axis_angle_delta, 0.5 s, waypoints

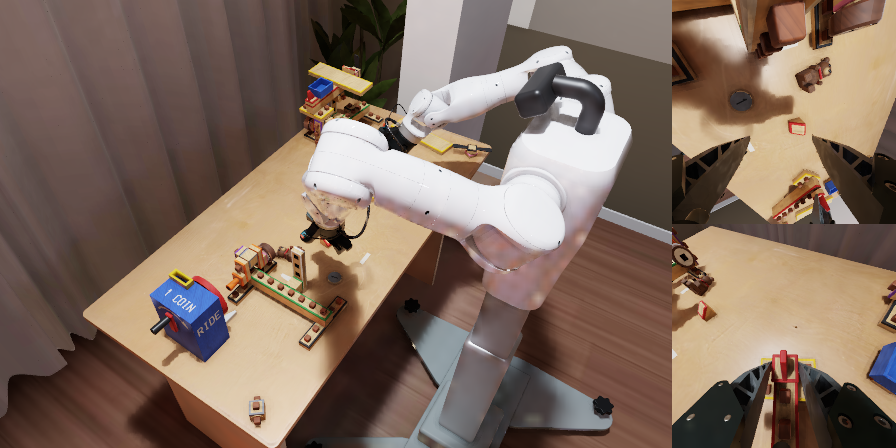R 483 -213 75, 44 40 -80, 58 -81 -9, 31. L 423 100 101, 22 -31 -92, 93 -23 30, 75. Camera -79 816 1036, 39 -58 -71, -83 -56 0

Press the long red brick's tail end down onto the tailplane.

right position: 0.1 0.1 -0.8; rotation: -0.78 -0.63 -0.02 4.3; gripper: 0.0
left position: 0.0 0.0 0.0; rotation: 0.01 -0.36 0.93 0.1; gripper: 7.6
